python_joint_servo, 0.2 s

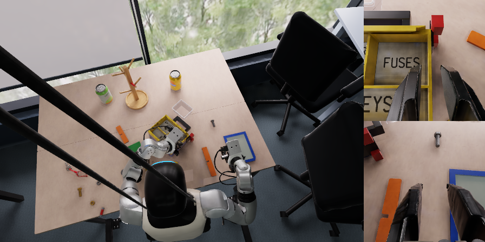R joints 7 -39 -45 -45 45 74 23, 243 -251 96, 82 18 -55, 21 -98 -1, 27. L joints -60 17 -27 -8 -82 84 41, 298 -52 86, 44 -54 -72, -77 -64 1, 20. Camera -87 -39 1041, 46 -3 -89, -11 -99 -2
right.servo_j([0.117, -0.674, -0.781, -0.781, 0.780, 1.284, 0.394])
right.gripper.move(0.027)
left.servo_j([-1.047, 0.295, -0.463, -0.134, -1.424, 1.461, 0.710])
left.gripper.move(0.020)

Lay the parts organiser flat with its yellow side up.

right.servo_j([0.113, -0.680, -0.796, -0.784, 0.799, 1.291, 0.378])
left.servo_j([-1.062, 0.292, -0.451, -0.145, -1.416, 1.432, 0.715])
left.gripper.move(0.019)
